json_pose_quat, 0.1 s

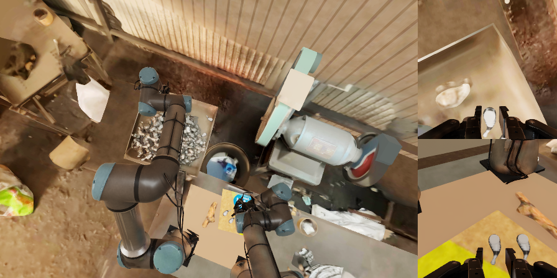R 233 -38 26, -58 34 -74, 50 87 0, 34. L 634 543 17, 0 -1 -100, 95 -31 0, 27. Camera 301 143 1234, 20 7 -98, 38 -92 1
{"right": {"position": [0.233, -0.038, 0.026], "rotation": [0.348, -0.242, -0.901, -0.094], "gripper": 0.034}, "left": {"position": [0.634, 0.543, 0.017], "rotation": [0.003, 0.809, 0.588, -0.001], "gripper": 0.027}}

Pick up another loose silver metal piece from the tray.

{"right": {"gripper": 0.033}, "left": {"position": [0.634, 0.543, 0.011], "rotation": [0.003, 0.809, 0.587, -0.002], "gripper": 0.026}}
